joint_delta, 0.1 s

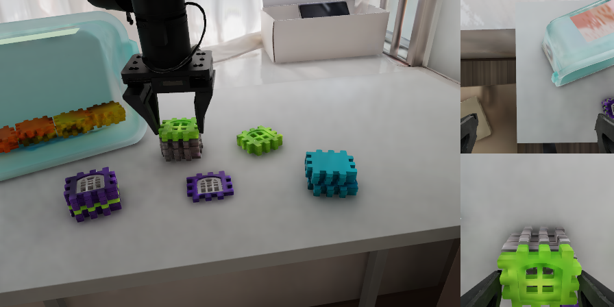R joints 48 142 122 -68 4 54, 337 43 44, 8 -2 -100, -12 -99 1, 54. L joints 14 74 90 -79 5 11, 272 363 313, 47 3 -88, 3 -100 -1, 90. Camera -101 6 251, 86 -6 -51, -9 -99 -4

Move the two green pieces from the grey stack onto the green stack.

R500499504495500500483
